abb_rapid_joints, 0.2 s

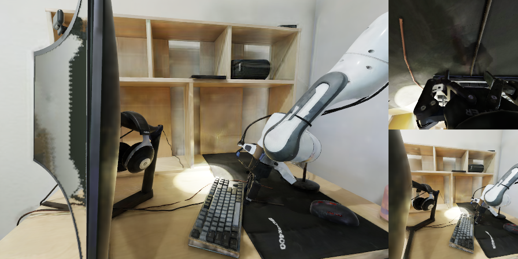R joints -31 45 34 -122 -26 168 -47, 586 113 5, 15 29 -95, -89 45 0, 88. Camera 18 407 375, 97 -16 -16, -16 -99 0
MoveAbsJ [-31.3,45.1,34.0,-122.3,-26.1,168.4,-47.0], vmax, fine, tool0;
g_MoveTo 88.0;

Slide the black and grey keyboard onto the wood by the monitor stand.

MoveAbsJ [-32.7,50.1,38.5,-118.0,-25.9,166.4,-51.7], vmax, fine, tool0;
